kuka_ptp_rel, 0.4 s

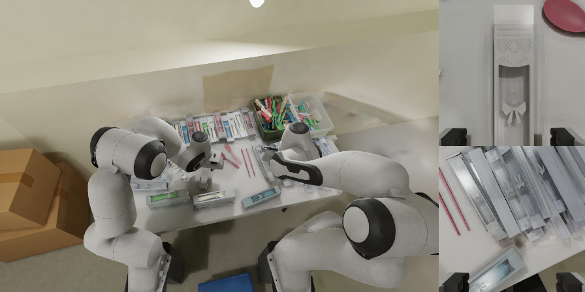R joints 30 -25 -32 -163 -21 139 77, 347 -294 197, -1 -1 -100, -26 -97 1, 69. L joints -16 22 -11 -140 13 161 16, 420 72 53, 0 0 -100, -16 -99 0, 67. Camera -164 -18 1148, 55 1 -84, -1 -100 -2

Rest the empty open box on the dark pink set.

R: GRIP(69.9)
L: PTP_REL {A1 -1.07, A2 4.07, A3 1.42, A4 1.38, A5 2.37, A6 2.63, A7 -2.18}
L: GRIP(69.5)
